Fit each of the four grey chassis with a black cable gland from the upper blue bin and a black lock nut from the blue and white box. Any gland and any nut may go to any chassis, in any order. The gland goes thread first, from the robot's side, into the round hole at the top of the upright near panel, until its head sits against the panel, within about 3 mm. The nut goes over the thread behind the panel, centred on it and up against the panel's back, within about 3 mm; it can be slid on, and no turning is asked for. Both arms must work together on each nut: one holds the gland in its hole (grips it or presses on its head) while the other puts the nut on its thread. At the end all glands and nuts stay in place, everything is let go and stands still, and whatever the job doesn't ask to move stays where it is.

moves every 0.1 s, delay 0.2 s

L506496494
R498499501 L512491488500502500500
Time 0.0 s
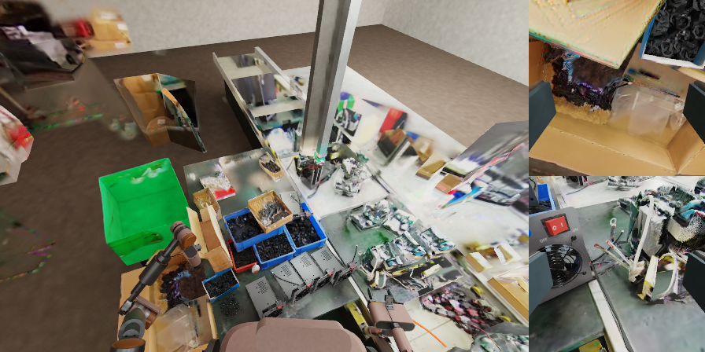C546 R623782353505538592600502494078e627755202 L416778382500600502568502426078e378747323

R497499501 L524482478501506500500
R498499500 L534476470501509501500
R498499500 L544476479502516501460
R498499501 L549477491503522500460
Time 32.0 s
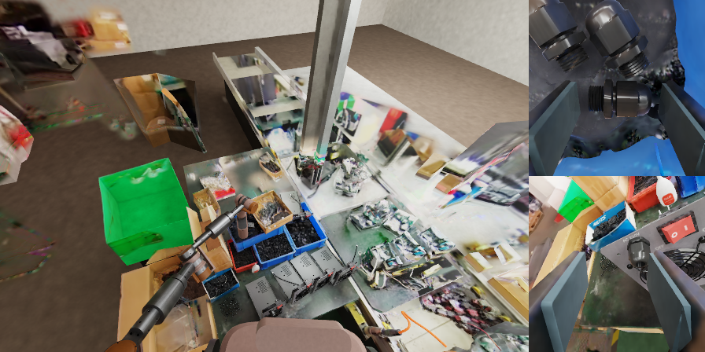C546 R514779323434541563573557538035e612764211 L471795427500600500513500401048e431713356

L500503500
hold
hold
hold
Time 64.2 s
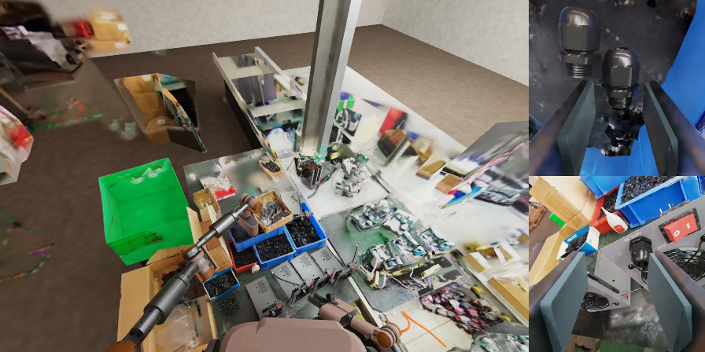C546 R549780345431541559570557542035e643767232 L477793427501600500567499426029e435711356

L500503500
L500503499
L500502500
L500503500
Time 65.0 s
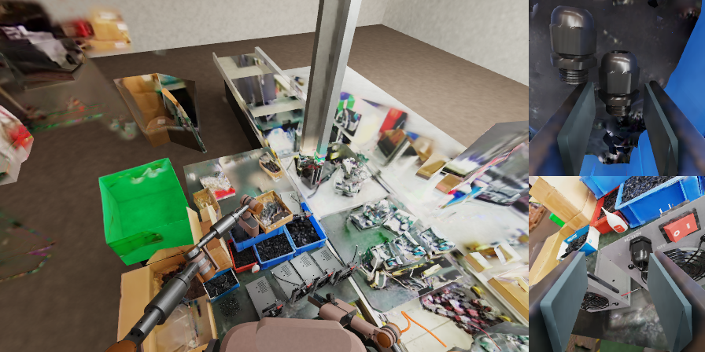C546 R549780345431541559570557542035e643767232 L477795427501600500568499426029e436711356

L500503500
L500503500
L500502500
L500502500
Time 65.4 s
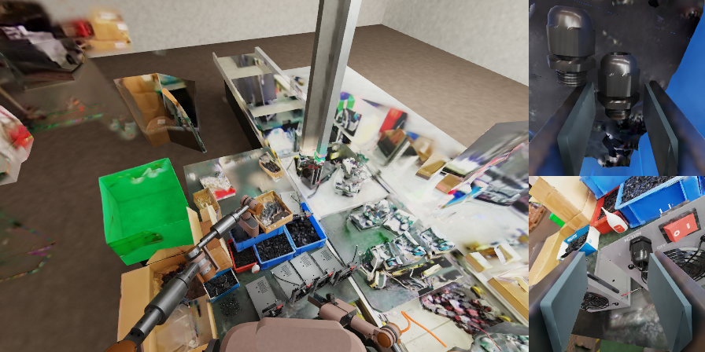C546 R549780345431541559570557542035e643767232 L477795427501600500568499426029e436711355

L500502500
hold
hold
hold
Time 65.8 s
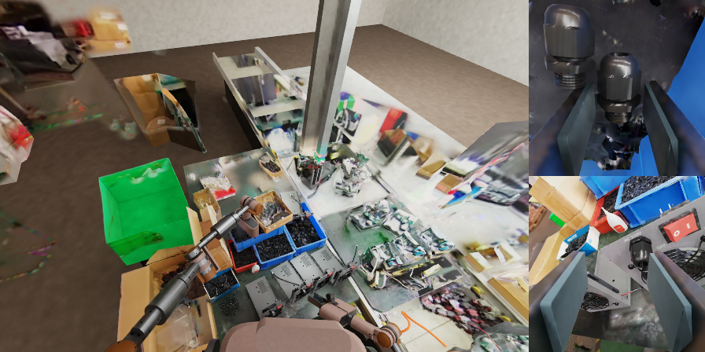C546 R549780345431541559570557542035e643767232 L477796427501600500568499426029e436711355

L500500500500500500484
L500500500500500500484
L500500500500500500493
L500500500500500500494
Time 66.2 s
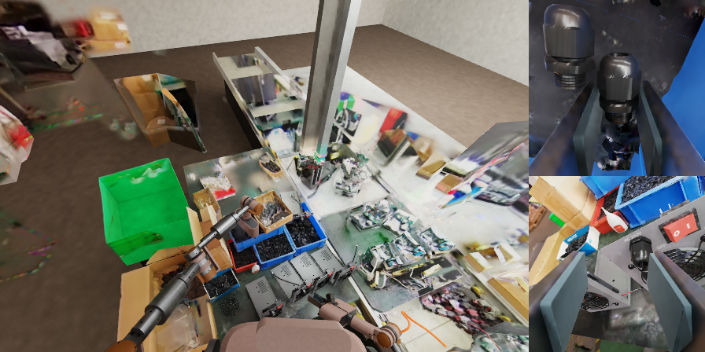C546 R549780345431541559570557542035e643767232 L477796427501600500568499426019e436711355

L500500500500500500494
L500500500500500500504
L500500500500500500490
L500500500500500500504
hold
R496495504 L500493500
R491491509 L500485500
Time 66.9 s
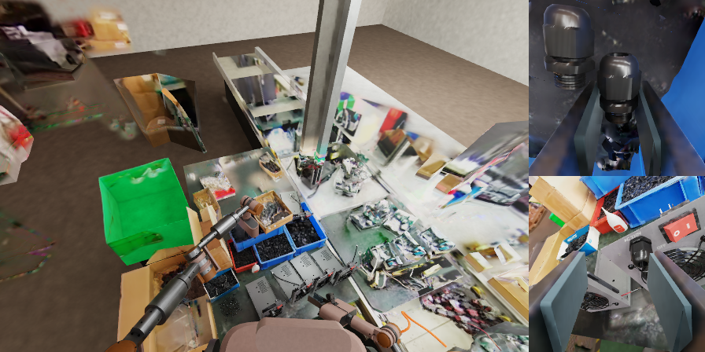C546 R549780345431541559570557542035e642768233 L477796427501600500568499426019e436711355

R482482518 L502472498502502500500
R475475524500499500500 L503461497504505500500
R469475530 L508452492510514500500
R466479534 L513448487515522501500
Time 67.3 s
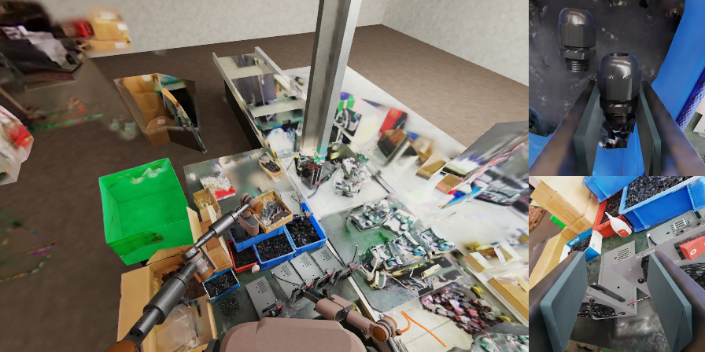C546 R544776349431542558570558542035e636771239 L478788426501600502566501425019e432712356

R464486536501499501500 L517447482518528502500e470521493
R461491536 L518446480519530502500e477520492
R462495535 L519458479519529500500
R463494534 L517469480519530499500
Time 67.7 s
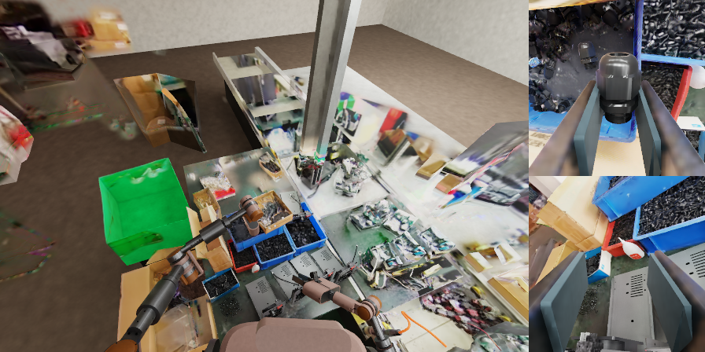C546 R531769364430541558569558543035e621776257 L483767420503597522538519409019e419717355

R472495525 L514489479519530499500e472531482
R481496516 L512502480518530499500e472541474
R491498508 L513510478517530498500
R497499503 L512510479517530497500
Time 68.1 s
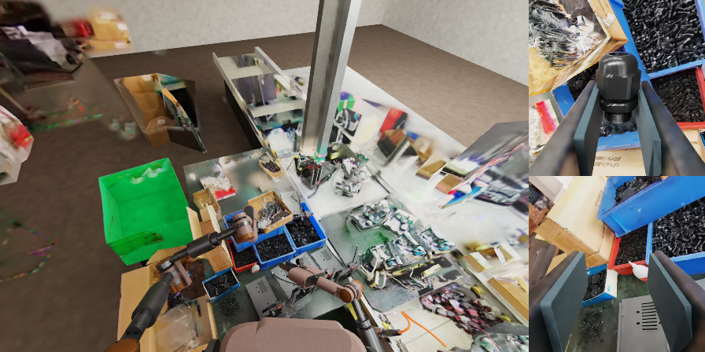C546 R519767376429541558569558543035e609777271 L490756412520588544497545411019e407726350

L511511478517530498500e468533466
L510510478517530498500e473534464
L513511478515528497500
Re507500505 L512510480514526497500
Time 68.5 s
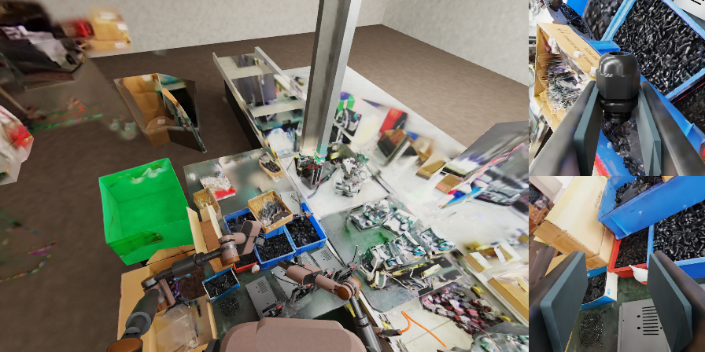C546 R518767377429541558569558543035e608776273 L496760403545574550462566435019e393739339

Re508500505 L517510480510518497500e491520476
L521511480506510496500e509528476
L527510480503505495500
L528510481502503495500
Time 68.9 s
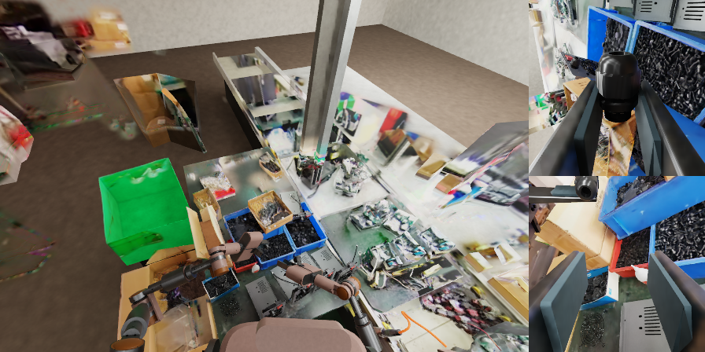C546 R517767377429541558569558543035e609776273 L502763395563563545449578464019e386747328

L523507485501502497500e523524481
L516505490500501498500e523522482
L508501496
L502500499
